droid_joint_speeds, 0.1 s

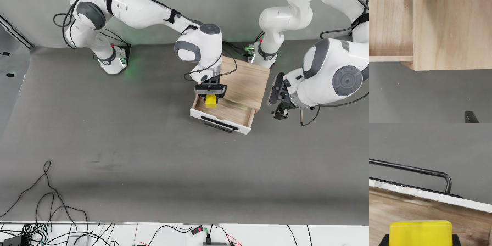R joints 55 34 6 -77 -19 123 79, 420 128 256, 29 7 -96, -13 -98 -12, 52. L joints -1 2 -11 -105 -3 91 98, 478 405 327, -30 -1 -95, -90 32 28, 83. Camera 823 27 1040, -34 -4 -94, 0 100 -4

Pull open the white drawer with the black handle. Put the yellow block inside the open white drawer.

[0.03, 0.17, -0.02, 0.01, -0.04, 0.12, 0.06, 0.86, -0.02, -0.02, 0.03, -0.02, -0.03, 0.02, 0.06, 0.00]
